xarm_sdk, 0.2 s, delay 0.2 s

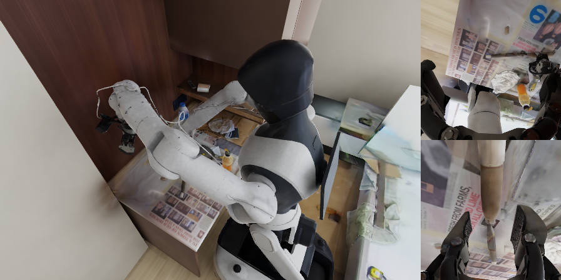R 474 -46 42, 0 0 -100, -91 -41 0, 52. L 550 207 378, 13 5 -99, 37 -93 0, 117. Camera -55 583 1099, 34 -57 -74, -86 -52 0
right.set_servo_cartesian([474.1, -46.5, 42.1, 180.0, -0.2, -65.6])
right.set_gripper_position(365)
left.set_servo_cartesian([549.6, 207.4, 378.0, 180.0, -7.9, 21.7])
left.set_gripper_position(826)

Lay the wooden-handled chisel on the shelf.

right.set_servo_cartesian([475.2, -47.5, 23.8, 180.1, -0.3, -65.2])
right.set_gripper_position(366)
left.set_servo_cartesian([549.7, 207.3, 378.3, 180.0, -8.0, 21.7])
left.set_gripper_position(835)
